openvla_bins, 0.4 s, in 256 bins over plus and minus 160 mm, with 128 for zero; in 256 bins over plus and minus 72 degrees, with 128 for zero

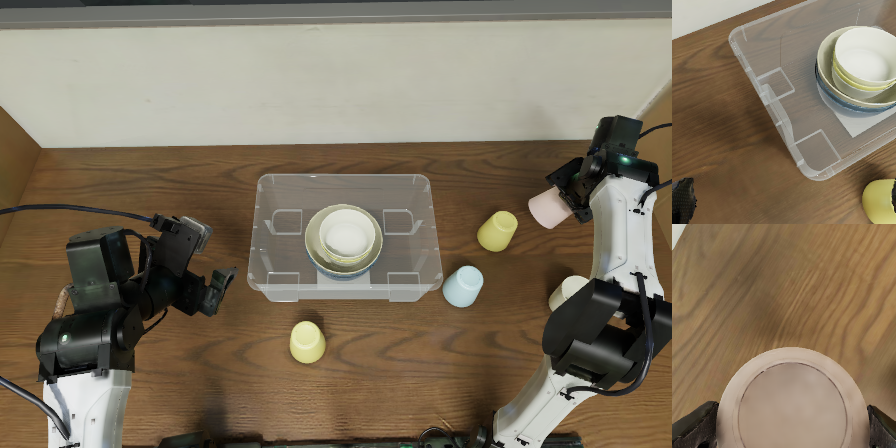R 476 -58 817, 29 6 95, 53 82 -21, 61. L -206 60 647, 36 -28 89, 88 41 -23, 92. Camera 883, 1 -49 -87

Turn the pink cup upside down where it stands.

128 111 167 138 142 107 157 128 128 128 128 128 128 253
